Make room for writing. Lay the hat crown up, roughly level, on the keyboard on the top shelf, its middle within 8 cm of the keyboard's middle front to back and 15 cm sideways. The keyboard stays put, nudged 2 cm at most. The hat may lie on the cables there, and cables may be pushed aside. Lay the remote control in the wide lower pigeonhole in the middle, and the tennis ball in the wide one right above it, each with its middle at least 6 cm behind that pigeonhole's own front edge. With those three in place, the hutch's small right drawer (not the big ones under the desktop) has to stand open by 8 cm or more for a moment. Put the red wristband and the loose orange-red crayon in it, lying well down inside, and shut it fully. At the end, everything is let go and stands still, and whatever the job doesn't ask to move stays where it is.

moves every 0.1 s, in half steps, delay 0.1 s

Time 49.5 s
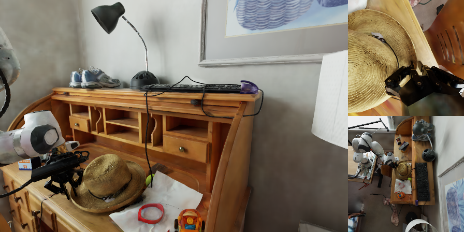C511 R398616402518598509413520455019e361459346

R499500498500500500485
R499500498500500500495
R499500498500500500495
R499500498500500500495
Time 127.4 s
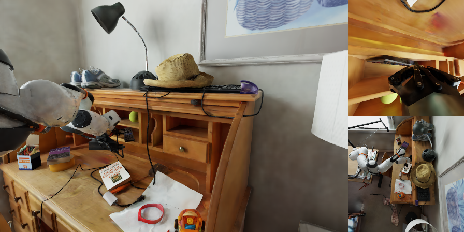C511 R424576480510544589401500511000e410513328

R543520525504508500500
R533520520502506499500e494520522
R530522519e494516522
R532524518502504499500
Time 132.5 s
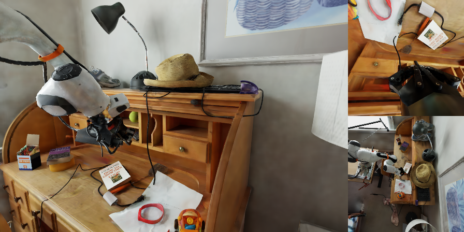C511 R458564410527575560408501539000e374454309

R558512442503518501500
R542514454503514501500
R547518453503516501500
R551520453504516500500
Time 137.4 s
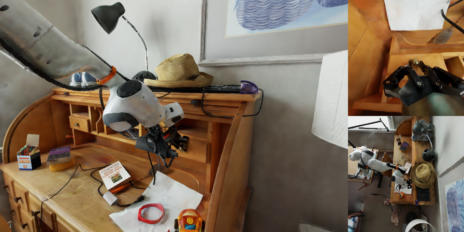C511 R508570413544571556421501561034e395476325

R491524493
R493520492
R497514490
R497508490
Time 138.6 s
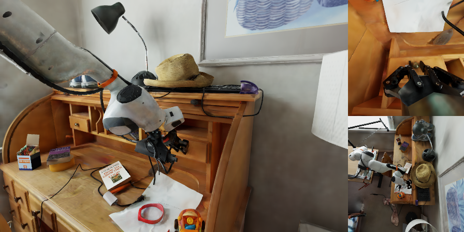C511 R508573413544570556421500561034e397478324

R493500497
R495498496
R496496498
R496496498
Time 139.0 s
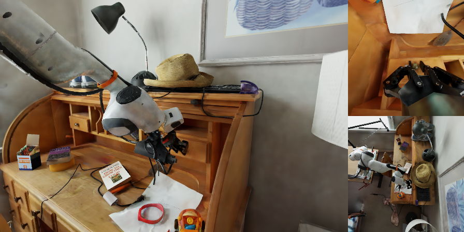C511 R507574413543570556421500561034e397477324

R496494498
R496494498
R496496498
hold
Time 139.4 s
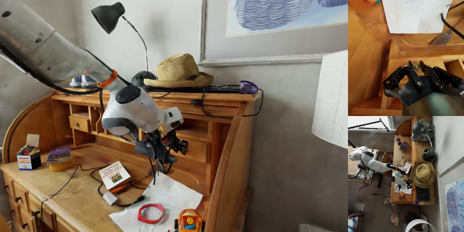C511 R507573413543570556421500561034e397477324

hold
hold
hold
hold
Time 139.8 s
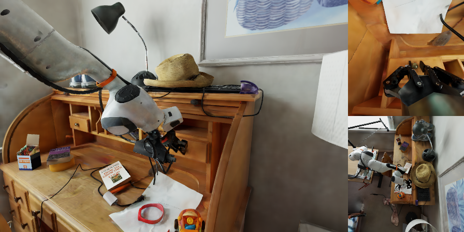C511 R507573412543571556421500561034e396477324

hold
R505500501
R505500501
R505500501500500500465
R505500501500500500465
R505500501500500500468
R505500501500500500478
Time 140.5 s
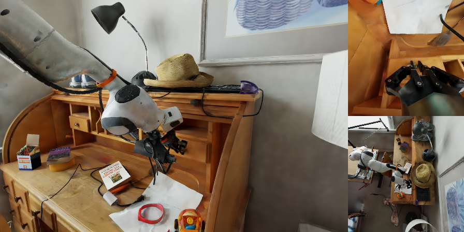C511 R507573412543571556421500561022e396477324

R505500501500500500479
R505500501500500500479
R505500501500500500479
R505500501
R505500501
R505500501
R505500501
R505500501
R505500501
R505500501
R505500501
R505500501
R505500501
R505500501
R505500501
R495500484
R485500467
R474500448
R464500433
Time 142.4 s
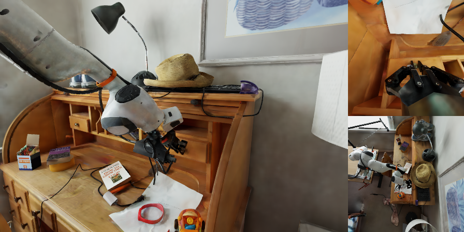C511 R506573411543570557421499561021e396476322

R457500421
R453500414
R453500414
R456500419
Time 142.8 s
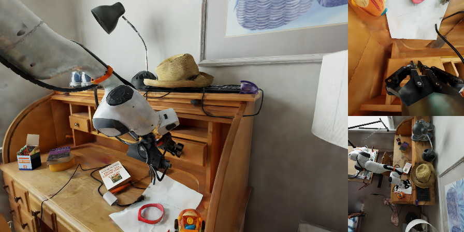C511 R502573405542570558420498560021e396474315

R462500429
R467498438496504498490
R472498445496504498490
R475498450496504498490
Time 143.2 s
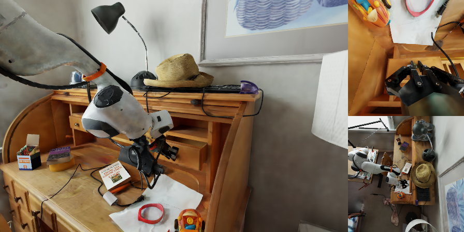C511 R498573398541570558420498560021e394471308

R477498453496504498490
R480498458496504498490
R481498460496504498490
R481498460496504498490
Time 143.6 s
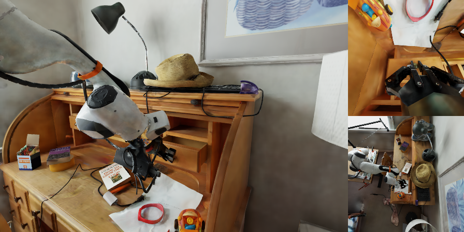C511 R496573395541570558420498560021e394470305

R481498460496504498490
R484498465496504498490
R487498470496504498490
R489498474496504498490
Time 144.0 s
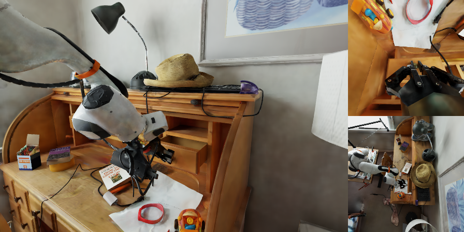C511 R494573393541570558420498560021e393469303

R490498476496504498490
R490498476496504498523
R490498476496504498523
R492498479496504498523
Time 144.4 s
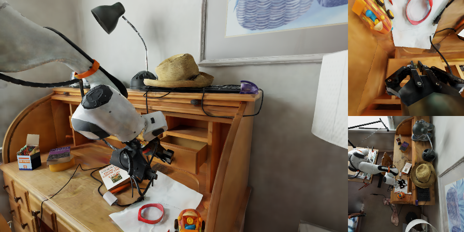C511 R494573391542571557420498560025e393469303

R492496491498502497516
R491492505499500498508
R492492514
R497494514
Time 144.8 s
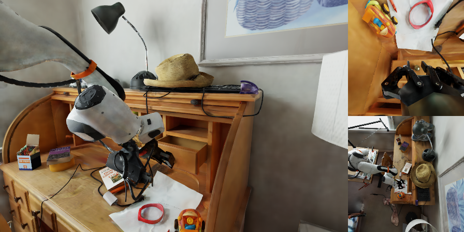C511 R493573388544571555421500562045e392468301

R499496510
R501500506
R503502505
R503502505
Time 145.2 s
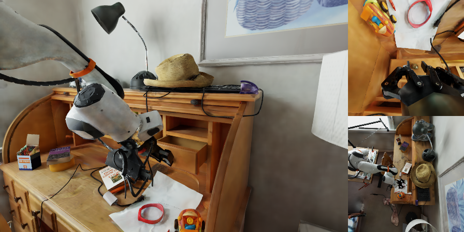C511 R493573389544571555421500562045e391467302

R504502502
R505502501
R506502499
R506500499
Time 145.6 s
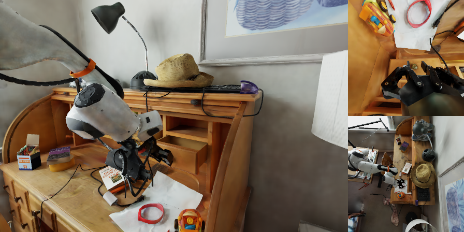C511 R492573389543571555421500561045e391468302

R505498501
R505498504
R504498502
hold
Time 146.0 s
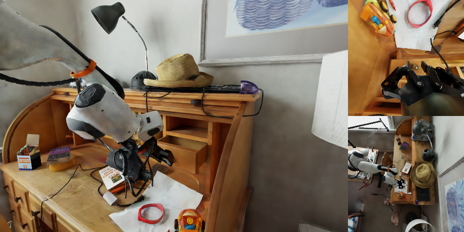C511 R493573389544571555421501562045e391468302

hold
hold
hold
hold
R501502509501498502495
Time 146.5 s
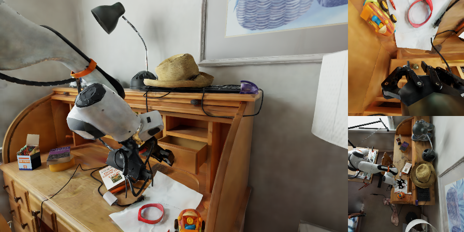C511 R493573389544571555421500562045e391468303

R504502514501498502495
R504502511
R506500515
R508500516
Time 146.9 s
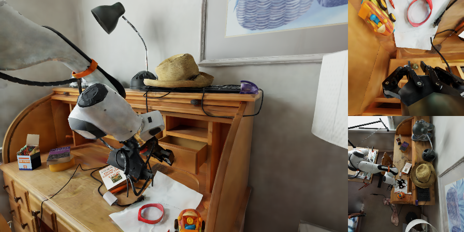C511 R494573390543571556421500562040e392468303

R505500513
R503502510
R500502504
hold
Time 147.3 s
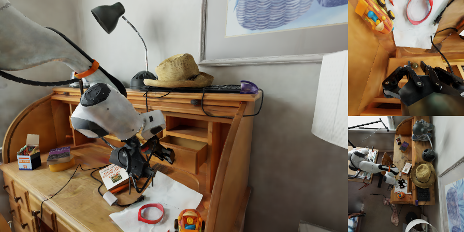C511 R494573392543571556421500562040e392468305

hold
R500502500500500500460
R501502502500500500460
R501502502500500500462
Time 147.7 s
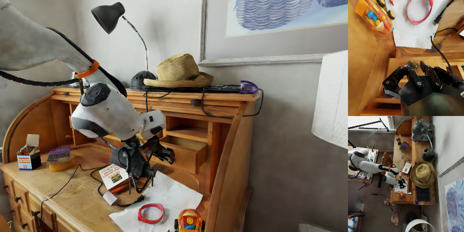C511 R494573392543571556421500562033e392468305

R501502502500500500472
R501502502500500500478
R500502500500500500478
R500502500500500500478
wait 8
R499502498
R497502495
R495502491
R493502488
R491502485
R489502481
R489502481
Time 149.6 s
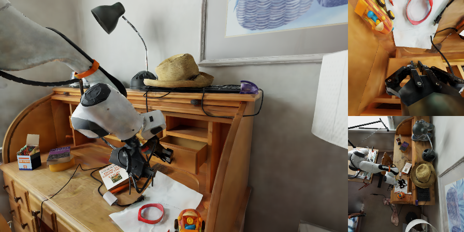C511 R494573392543571556421499562021e392468305

R489502481
R490502483
R490502483
R491502485
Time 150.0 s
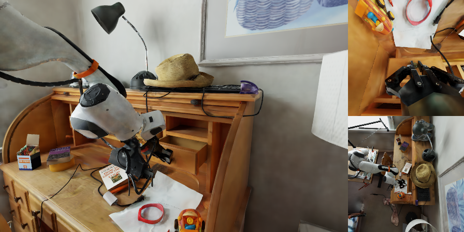C511 R494573391543571556421499562022e392468303

R493502488
R496502493
R498502497
hold
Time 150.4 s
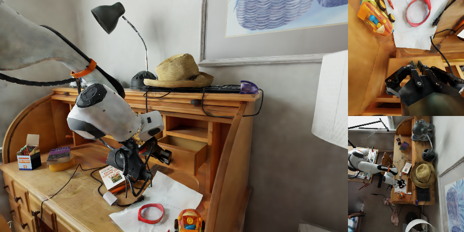C511 R493573390543571556421499562022e392468302

hold
R499502498499500498514
hold
hold
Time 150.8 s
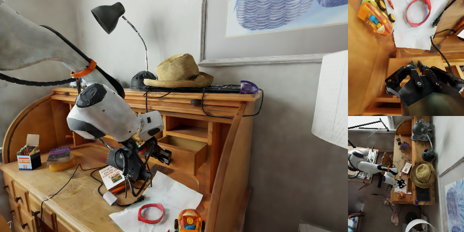C511 R493573390543571556421499562027e392468302

R501498502500498500494
R506492506502498499486
R507490508502500499486
R507490508
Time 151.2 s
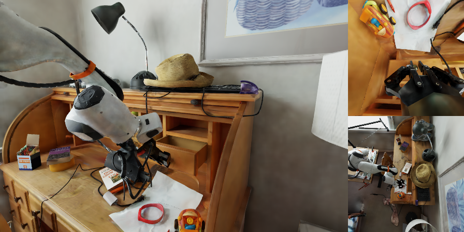C511 R492574389543571555421500561021e392468302

R507490508
R507490508
R504492507
R504492507
R505494504
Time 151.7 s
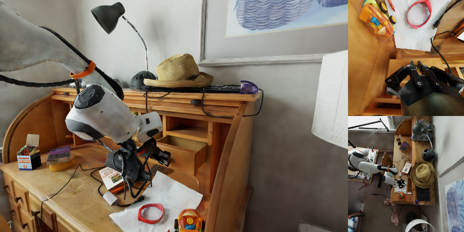C511 R492574389543571555421500561021e392468302

R504496502
R504496502
R504496502500500500522
R504498502500500500522
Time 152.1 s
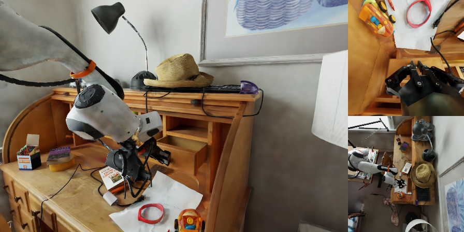C511 R493573390543571556421500562022e392468302

R501500502500500500519
R495508499499498503510
R491512496
R491512496
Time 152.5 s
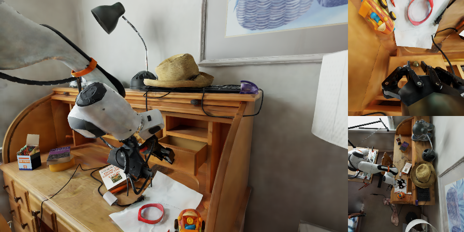C511 R494572390544570556421500562043e392468302

R493508497
R493506497
R495504499
R496502498
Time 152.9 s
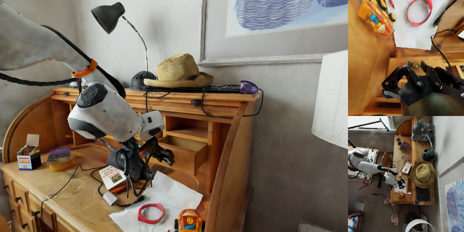C511 R493573390543571556421499561043e391468302

R496502498
R496500498
R484486481
R471470464
R447484455495498503500
R426502451490494506500
R431514462488494507500
R431534478484492508500
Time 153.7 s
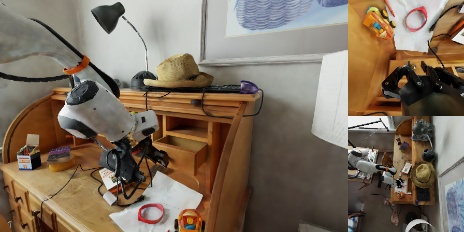C511 R486574385540574555420499560043e388464300

R434548491482490509500
R435562497481490511500
R451546499486492508500
R457550502488494507500
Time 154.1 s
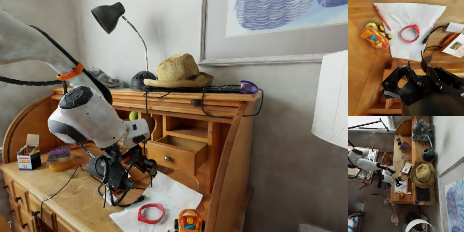C511 R477583384533580550417499556043e386462304

R460558503488496507500
R462568502486496508500
R468558505490496506500
R479554508493498504500
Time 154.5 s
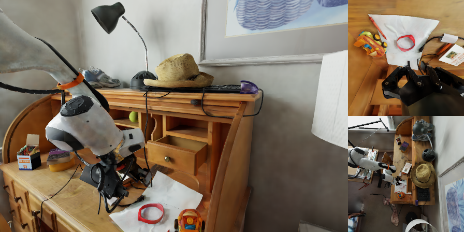C511 R471591383529584546415500553043e387463308

R491552508
R499552505
R503550505
R507544508
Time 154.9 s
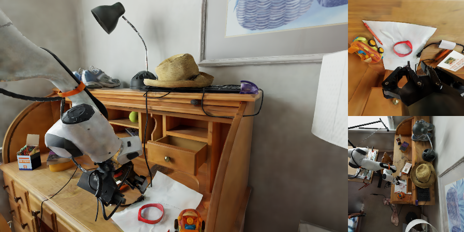C511 R469597383527585545415499553043e389465310

R511538510
R513530511
R514526512
R517524513
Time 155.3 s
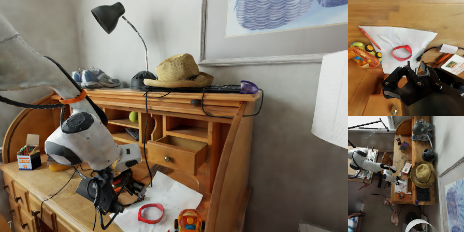C511 R468602383526586544415498553043e392468309

R517526513
R517520513
R517516513
R517510513
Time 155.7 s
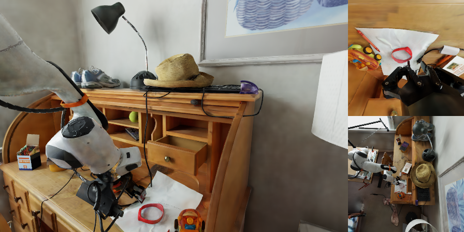C511 R468605383526586544416498554043e394470309

R517506513501498495500
R516504511501496495500
R516504511501496495500
R513506511
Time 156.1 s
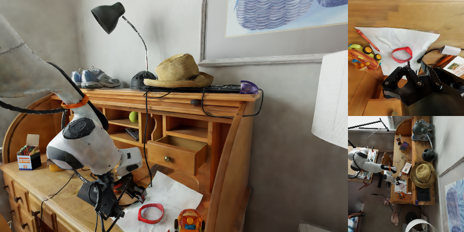C511 R468605383527585545415498553043e394471309

R510506508
R504504507
R500500504
R499496503
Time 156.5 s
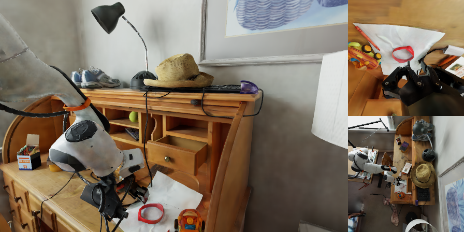C511 R470606384528585545415500553043e396473309

R498494501
R499494498
R498496497
R497498495
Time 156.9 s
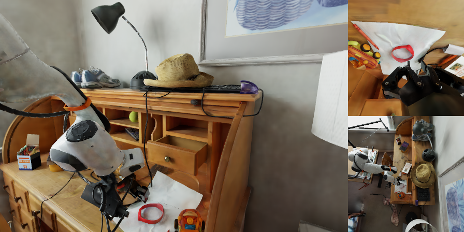C511 R470606385528585546415500553043e396473308

R497498495
R497498495
R495498496
R496498498
R495498499
R495500499
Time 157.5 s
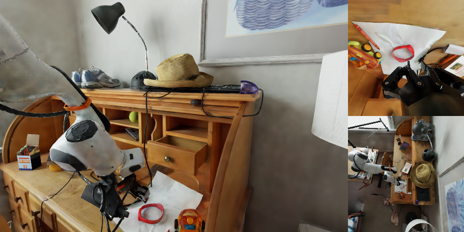C511 R470606385528585546415499553043e396473308

R495500499
R495500499
R496498498
R496498498
R499498498
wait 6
R500512500500504500500
R501522502
R504534502500508500495
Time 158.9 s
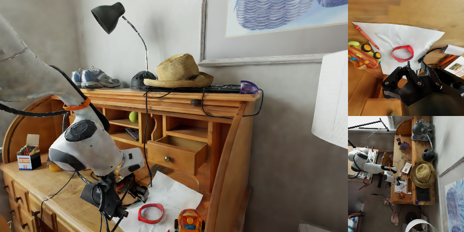C511 R470606384528585545415500552043e396473308

R508544505500510500495
R510548506500510500495
R512548509500510500500
R517544513501510497500
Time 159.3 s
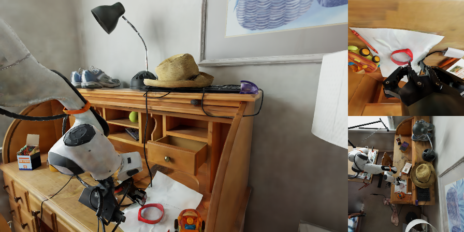C511 R468609384527585545416499554037e397475308

R520532514501510497500
R521530515501510497500
R523530514501510497500
R523532514501510497500
